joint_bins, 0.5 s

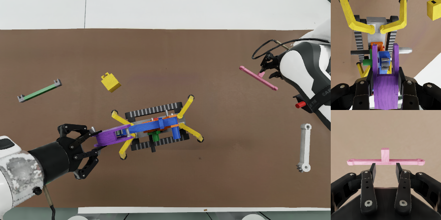R joints -1 33 -4 -86 5 118 30, 695 -428 67, -2 4 -100, -57 -82 -3, 42. L joints -4 -34 -20 -144 -41 132 -100, 435 182 270, 29 -44 -85, 94 29 18, 38. Camera 462 0 748, 11 0 -99, 0 -100 0

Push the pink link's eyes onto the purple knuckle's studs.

128 128 128 128 128 129 129 122 128 128 128 128 128 128 128 1
